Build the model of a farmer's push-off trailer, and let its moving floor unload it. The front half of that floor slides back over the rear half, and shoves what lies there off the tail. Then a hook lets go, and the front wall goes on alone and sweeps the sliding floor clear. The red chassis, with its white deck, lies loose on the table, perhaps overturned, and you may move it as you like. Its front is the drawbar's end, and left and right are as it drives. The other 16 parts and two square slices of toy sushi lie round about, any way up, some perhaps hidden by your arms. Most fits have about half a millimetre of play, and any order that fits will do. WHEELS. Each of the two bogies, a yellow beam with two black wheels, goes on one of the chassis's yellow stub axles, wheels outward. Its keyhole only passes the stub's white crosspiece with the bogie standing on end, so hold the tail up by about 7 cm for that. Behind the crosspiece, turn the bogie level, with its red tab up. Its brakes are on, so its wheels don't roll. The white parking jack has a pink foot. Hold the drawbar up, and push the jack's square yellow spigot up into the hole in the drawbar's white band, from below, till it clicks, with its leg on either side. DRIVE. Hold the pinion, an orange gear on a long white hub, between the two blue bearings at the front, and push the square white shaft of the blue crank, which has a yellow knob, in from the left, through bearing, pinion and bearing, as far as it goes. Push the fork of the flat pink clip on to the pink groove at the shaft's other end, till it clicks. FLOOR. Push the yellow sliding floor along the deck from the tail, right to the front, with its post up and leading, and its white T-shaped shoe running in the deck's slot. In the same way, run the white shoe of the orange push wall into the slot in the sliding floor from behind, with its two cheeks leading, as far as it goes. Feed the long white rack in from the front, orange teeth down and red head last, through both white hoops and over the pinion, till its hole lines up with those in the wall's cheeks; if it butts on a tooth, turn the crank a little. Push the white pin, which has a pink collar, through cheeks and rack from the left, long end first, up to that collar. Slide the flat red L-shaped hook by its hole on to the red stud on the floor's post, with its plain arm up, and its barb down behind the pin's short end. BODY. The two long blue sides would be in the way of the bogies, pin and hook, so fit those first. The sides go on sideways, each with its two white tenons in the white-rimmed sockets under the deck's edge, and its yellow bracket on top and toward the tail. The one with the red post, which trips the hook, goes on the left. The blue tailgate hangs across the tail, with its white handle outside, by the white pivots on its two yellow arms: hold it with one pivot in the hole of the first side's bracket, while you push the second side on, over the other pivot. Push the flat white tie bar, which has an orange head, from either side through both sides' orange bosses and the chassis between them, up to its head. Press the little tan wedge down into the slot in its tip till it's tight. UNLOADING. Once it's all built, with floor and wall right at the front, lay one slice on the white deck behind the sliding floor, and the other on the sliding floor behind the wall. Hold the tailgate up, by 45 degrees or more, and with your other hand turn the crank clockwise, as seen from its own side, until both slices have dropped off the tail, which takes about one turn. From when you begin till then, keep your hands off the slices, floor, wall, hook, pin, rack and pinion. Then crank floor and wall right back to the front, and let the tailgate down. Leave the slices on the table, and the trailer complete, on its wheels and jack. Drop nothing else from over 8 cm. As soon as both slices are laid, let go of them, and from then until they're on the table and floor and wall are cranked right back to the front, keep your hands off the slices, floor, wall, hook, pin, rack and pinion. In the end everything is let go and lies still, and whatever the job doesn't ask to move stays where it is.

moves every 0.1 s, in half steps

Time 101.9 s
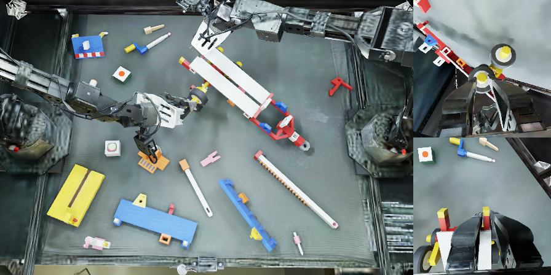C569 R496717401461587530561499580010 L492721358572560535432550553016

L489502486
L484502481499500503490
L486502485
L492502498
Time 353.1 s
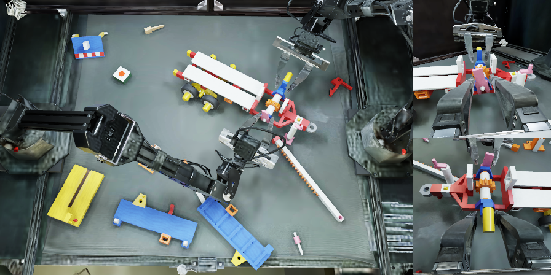C569 R550731372456555429413494548027 L538725352551496586586499449025

L499496498
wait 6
R504494507 L495498491
R509488515 L489500481
R517478529 L482500466
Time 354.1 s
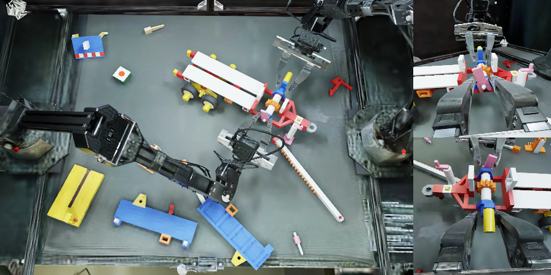C569 R550730372457554428412494547027 L537725351550495586586499450025

R522472541 L475498454
R521466555509512492500 L499476463500510507510
R517460564520520486500 L524454474499520517510
R513454569528526481500 L543442490501528525506
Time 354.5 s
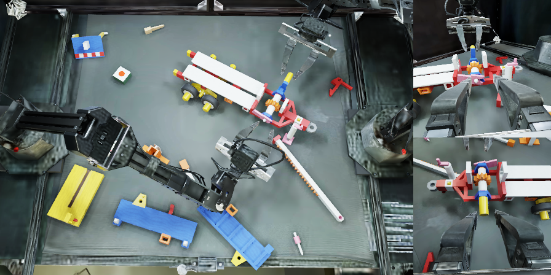C569 R553725380457561433415497552027 L538723344558499582581505442034

R512454567530530480500 L549442501503532528500
R511450566532532483500 L544446504507532528500
R513446565532534483500 L540452501509534527500
R513442565533536485500 L534454491511534526500
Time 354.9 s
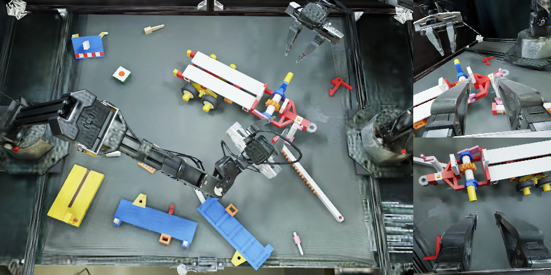C569 R555717389455576453425497567027 L545715343573508568565522428034

R512438563531538486500 L529454483511536526500
R513434557531540489500 L523452477514536524500
R514428555531540493500 L519448473515536521500
R516424554530540496500 L513448467516538519500
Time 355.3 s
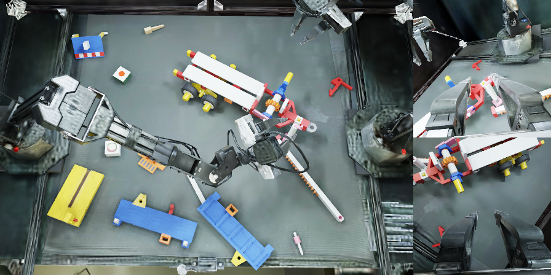C569 R557707397453585476441491581027 L549709337585515551543537418034

R515422552530542499500 L510442462515538514500
R517418548529542501500 L503440454518540510500
R518414545529544501500 L498436450520540509500
R519408540529544506500 L492432440520540507500
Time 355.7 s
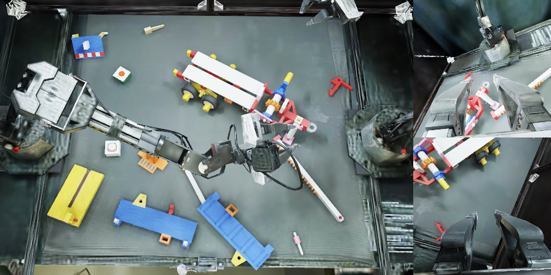C569 R560694403452587501463479591027 L550699328594517530518550415034

R518408534527542510500 L488432437520540507500
R516404527527540514500 L479428429521540504500
R517402525525540515500 L473426423522540501500
R518398519525540518500 L466420416520542498500
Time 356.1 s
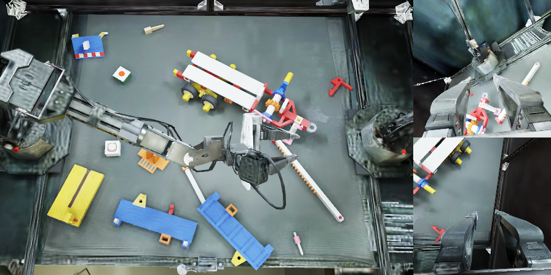C569 R563679407449583524488465593027 L547687316598517509497561421034

R517398513526538520500 L460422410521542497500
R519394508525536522500 L452422412523542496500
R520394502523536526500 L447422408523542496500
R521394497522534529500 L439422410522540494500
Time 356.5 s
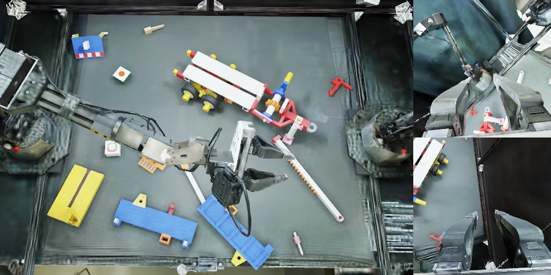C569 R567663406447572545514455588027 L538674301598515486480572434034

R523394491521532532500 L432422410521538492500
R524394486521532534500 L424424415523538491500
R525396483519530535500 L418424416524538490500
R525398476518526538500 L412428422523536488500
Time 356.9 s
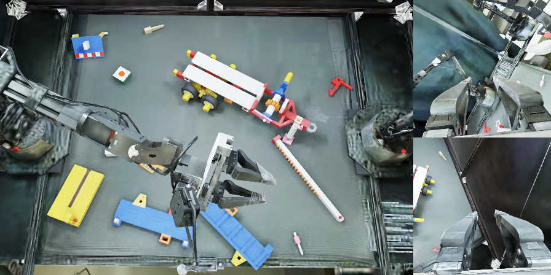C569 R571647402445556562539452579027 L525659286593512466472584453034

R525400471516524539500 L408430424522534489500
R522414471513518537500 L418442437518530491500
R517430474511512533500 L428456450513526490500
R511456491507508519500 L459478471507516496500
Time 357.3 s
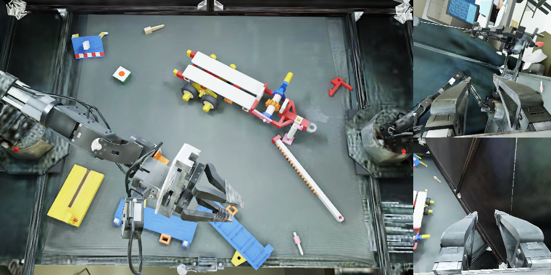C569 R575634396441541570555456571027 L511649277587509451473591468034

R505474504503506510500 L484496484503508501500
R500488512502504503500 L499508494
R500488512502504503500 L502508496
R500490512 L504510495
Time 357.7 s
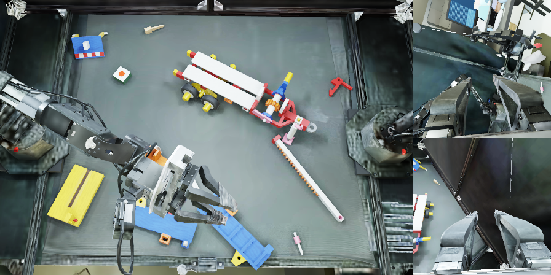C569 R575633395441539571556457571027 L509648276585509449473592470034

R498490513 L502506496
R500492512 L504506495
R500498507 L503504498
R500500504 L504506500
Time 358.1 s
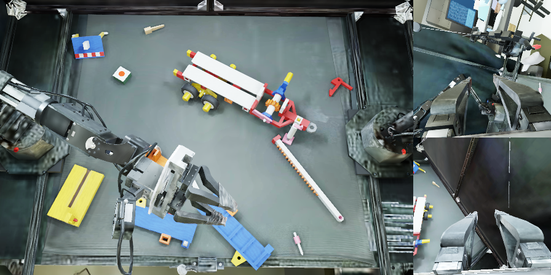C569 R575632396441538571557457570027 L509648275585509448472591469034

L504506500
L503506498
L502504496
hold
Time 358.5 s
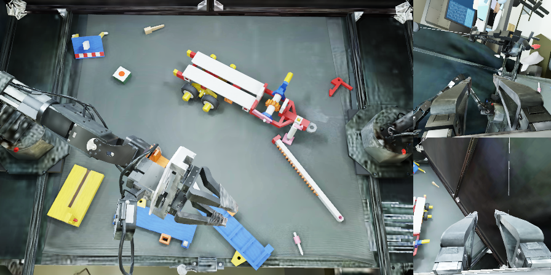C569 R575632396441538572557457570027 L509649275585510448471591470034

hold
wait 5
L500496500
L500498500
hold
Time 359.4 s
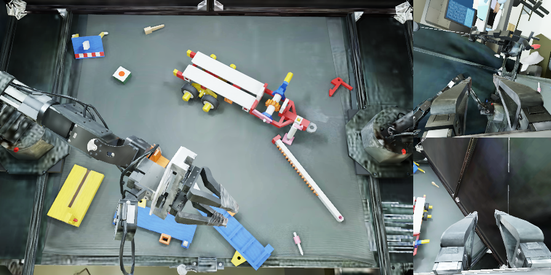C569 R575632396441538572558457570027 L510649275585510449471591469034

hold
R493504492498496501500 L488502500504502500500
R488508484497494502500 L478506502511506498500
R478518471492490502500 L462514506517510497500
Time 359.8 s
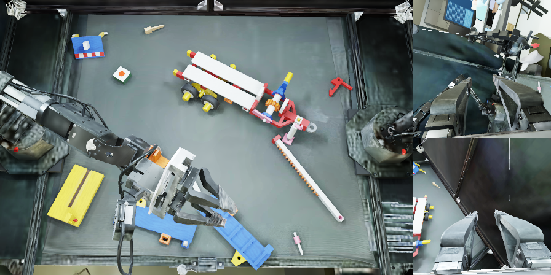C569 R574632395440538571558459571027 L508650275584511447471592473034

R472528461489484502500 L450522509524514497500
R463542450484480500500 L435528513528516497500
R463546445482478501500 L428538515531518498500
R456556438480476498500 L427542518535520496500
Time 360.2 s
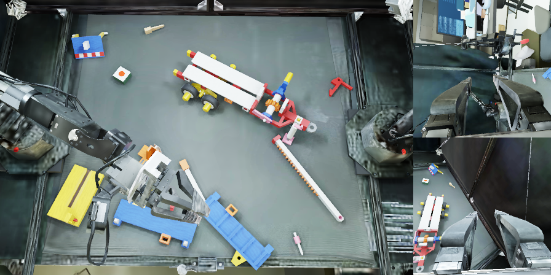C569 R568637387433542561551466579027 L497654275578518441472596492034

R460560437479476496500 L431544518534518498500
R467552448484480496500 L449538519525514499500
R472554449483482494500 L452538517525512499500
R470560446481480492500 L452540517527512498500
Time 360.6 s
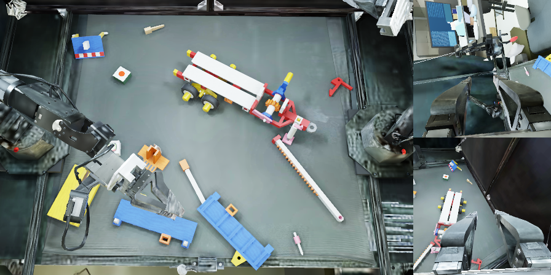C569 R562645378427548548541474588027 L488658277573526437475596511034

R469564440480478491500 L449542516527512498500
R473566439480478491500 L448544515526514501500
R475570435481478488500 L446546511528514500500
R477572434480478486500 L446548511528514500500
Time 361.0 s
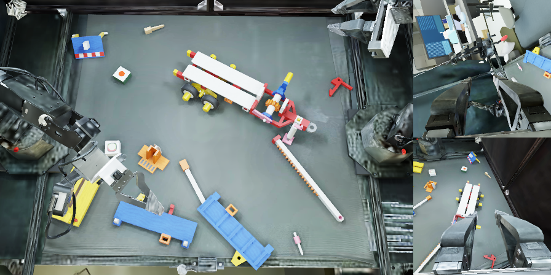C569 R558655368425556534529483594027 L480663279569535436478594527034

R484552454488484488500 L462536506519510500500
R490552457488486488500 L459538506519512500500
R489562451486486485500 L456544508522512501500
R487572440484482481500 L447550508526514501500
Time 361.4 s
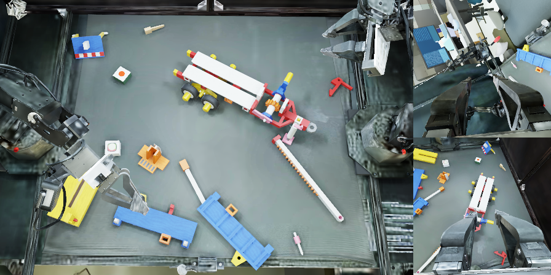C569 R555663360426563523521490597027 L473668281565541436482590539034

R491554454491486485500 L461540505519512500500
R495556456491486485500 L457544507522512501500
R499566452490484480500 L450550509526514501500
R498568450490484480500 L447552508526514501500
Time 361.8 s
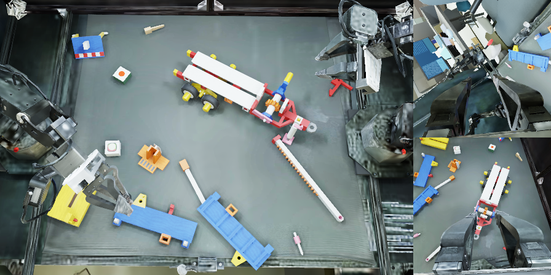C569 R554671352430570513513494599027 L465673282561548437487585552034

R501564451491486482500 L442558509528516500500
R504564451491486482500 L437568512532518499500
R505554462494488482500 L448560510527514502500
R505544469496490486500 L446560511529514501500
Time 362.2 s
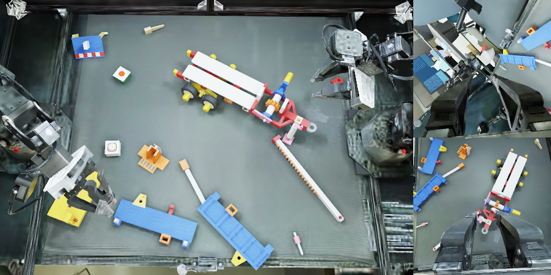C569 R554679345436576505506499600027 L456679283556557440494576565034

R508542470496492486500 L440566513532516499500
R507536477497492488500 L448560510528514500500
R507526484499494491500 L446562511529516501500
R507518491501496495500 L443568513533516501500
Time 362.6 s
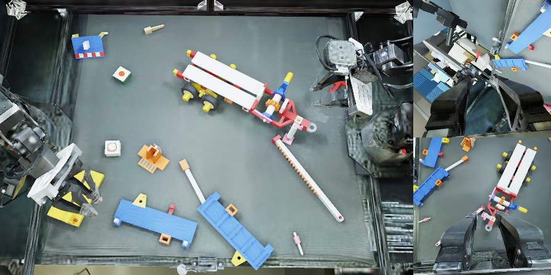C569 R554683343439579503504500600027 L447687285552565444501565576034

R505514492 L451562511528514500500
R504512495 L448564510530516499500
R504510495 L444570515532516499500
R504510495 L448566515531516500500
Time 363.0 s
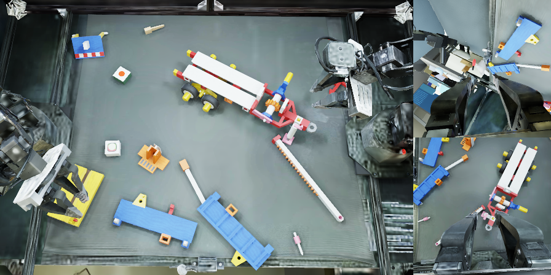C569 R555684342439580503504500600027 L438695286548572450510552585034

R502508496 L445566514531518500500
R503506498 L446572518534516498500
L448566515530514499500
L448568515531516498500
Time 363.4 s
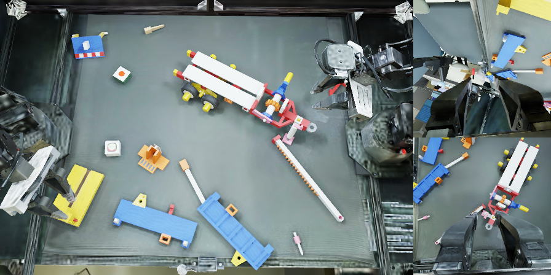C569 R555684342440580502503499600027 L429703287545578457518539590034

L446572518536518497500
L450568518533516497500
L450570518533516497500
L454574520533516497500
